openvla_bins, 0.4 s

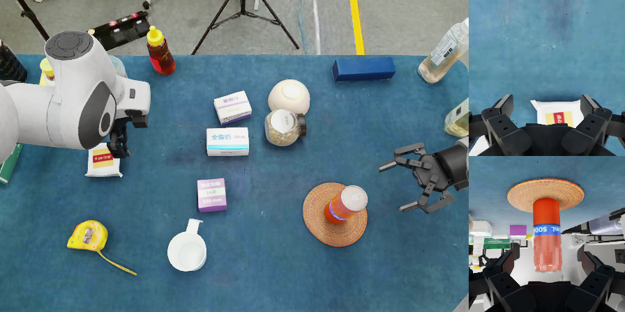R 340 70 739, -89 39 23, 29 88 -39, 85. L -256 -47 816, -3 37 93, 5 93 -37, 85. Camera 831, 0 -38 -93

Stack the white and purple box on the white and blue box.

128 128 128 128 128 128 255 162 113 135 127 124 119 255
